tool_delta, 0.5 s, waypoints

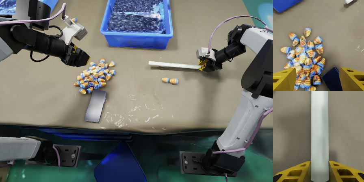R 327 579 430, -50 86 11, 8 -9 99, 21. L -214 403 357, 44 80 40, 74 -7 -67, 53. Camera 617, -1 89 45, 100 2 0

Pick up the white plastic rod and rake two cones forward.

R496492504508499507537 L571561635461520553499
